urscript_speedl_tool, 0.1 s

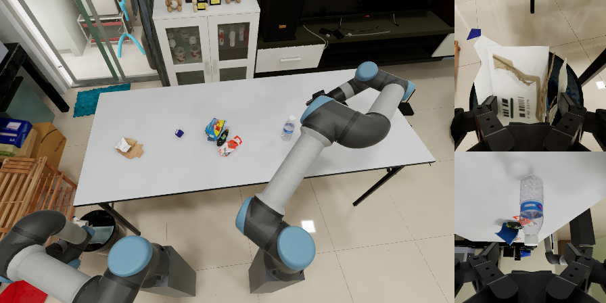R 410 866 817, -83 50 -23, 27 0 -96, 85. L -868 1421 373, 8 77 63, 99 0 -13, 75. Camera 1812, -1 83 55, 100 1 0

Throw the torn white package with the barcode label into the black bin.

speedl(in_tool([0.000, 0.000, 0.000, 0.00, 0.00, 0.00]), a=5) # right
rq_move(1) # right
speedl(in_tool([-0.026, 0.005, 0.072, 0.00, 0.00, 0.00]), a=5) # left
rq_move(148) # left
